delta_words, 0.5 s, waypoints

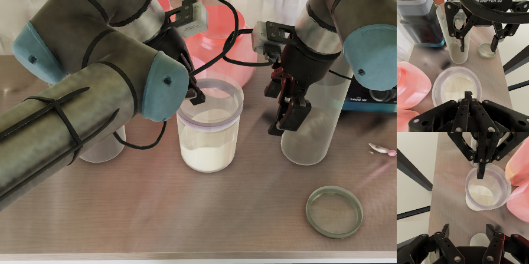R 118 679 558, -27 96 -1, 0 1 100, 76. L -7 673 589, 43 90 0, 0 0 -100, 0. Camera 861, -1 79 61, 100 1 0

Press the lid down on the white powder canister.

R right 0 tipleft 1 L down 12 tipaway 0
